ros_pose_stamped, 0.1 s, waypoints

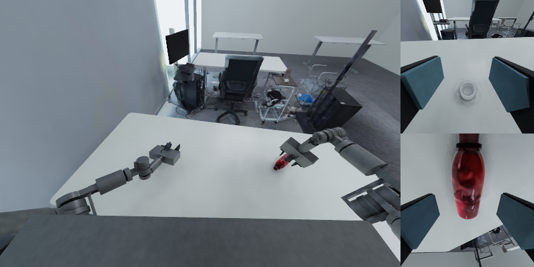R 539 -517 86, 29 -11 -95, 78 61 17, 73. L 622 172 86, 89 -30 -34, -31 -95 1, 57. Base. Camera 68 0 761, 70 1 -71, 2 -100 1
right_pose: {position: {x: 0.5389, y: -0.5169, z: 0.0857}, orientation: {x: 0.444, y: 0.883, z: 0.017, w: 0.155}}
right_gripper: {position: 0.0731}
left_pose: {position: {x: 0.6224, y: 0.1724, z: 0.0863}, orientation: {x: 0.808, y: -0.128, z: 0.568, w: 0.094}}
left_gripper: {position: 0.0572}
base: {forward: 0.0000, left: 0.0000, turn_left: 0.000}

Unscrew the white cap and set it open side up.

right_pose: {position: {x: 0.5389, y: -0.5169, z: 0.0857}, orientation: {x: 0.444, y: 0.882, z: 0.024, w: 0.157}}
right_gripper: {position: 0.0740}
left_pose: {position: {x: 0.6224, y: 0.1704, z: 0.0863}, orientation: {x: 0.808, y: -0.131, z: 0.566, w: 0.096}}
left_gripper: {position: 0.0576}
